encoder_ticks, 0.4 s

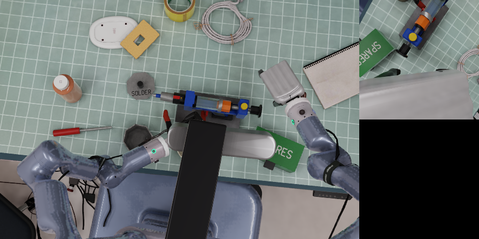R joints 54 -50 13 -101 -52 28 -30, 473 -196 200, 3 20 -98, 83 55 13, 70, tips -14 49 150, -28 132 147, -27 76 81, -46 82 80, -64 89 75. L joints -53 -105 -3 -81 79 50 110, 400 22 69, 73 15 -66, 13 -99 -8, 96, tips 13 33 146, 26 148 144, 26 80 79, 43 82 74, 61 89 69. Camera 141 7 1386, 18 2 -98, 13 -99 0
2660,1474,2198,893,1453,2363,1704,70,-14,49,150,-28,132,147,-27,76,81,-46,82,80,-64,89,75,1449,854,2011,1125,2946,2621,3302,96,13,33,146,26,148,144,26,80,79,43,82,74,61,89,69

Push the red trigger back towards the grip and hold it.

2662,1474,2198,891,1454,2366,1702,67,-14,48,150,-28,132,147,-27,76,81,-46,82,80,-63,89,75,1453,863,2019,1125,2965,2627,3283,101,13,34,146,26,147,144,26,80,79,43,82,74,61,89,69
